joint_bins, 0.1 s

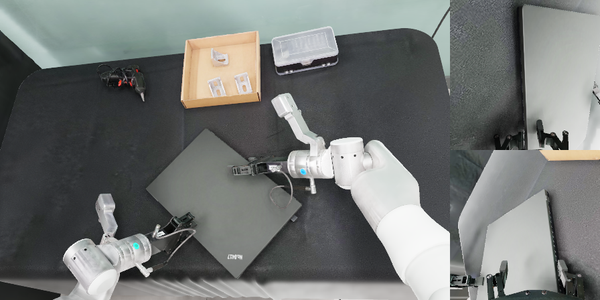R joints 50 35 -73 -57 79 28 41, 502 -69 41, 22 87 -44, 53 -49 -69, 70. L joints 9 13 19 -113 -100 21 59, 364 59 20, 47 -42 -78, 58 -52 63, 18. Camera 136 -222 873, 43 21 -88, 4 -98 -21

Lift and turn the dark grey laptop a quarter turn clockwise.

129 128 129 127 128 129 128 255 128 128 128 127 128 128 128 30
